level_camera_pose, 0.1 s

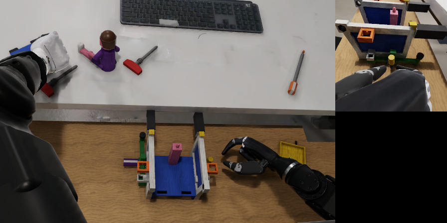R 252 776 427, -87 50 -1, -5 -6 100, 17, tips -22 94 166, -23 135 174, -27 102 120, -46 104 116, -64 103 111. L -199 697 605, -47 77 42, 68 1 73, 64, tips -7 77 167, -6 156 177, 7 99 121, 26 105 118, 44 109 116. Camera 713, 12 81 58, 99 -14 0
R563694357413550499495494600017t500500500i500500500m500500500r500500500l500500500 L450674401453577542568501573064t500500500i500500500m500500500r500500500l500500500

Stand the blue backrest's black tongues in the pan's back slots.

R563694357413550499495494600023t500501500 L451674402453577543568501573019
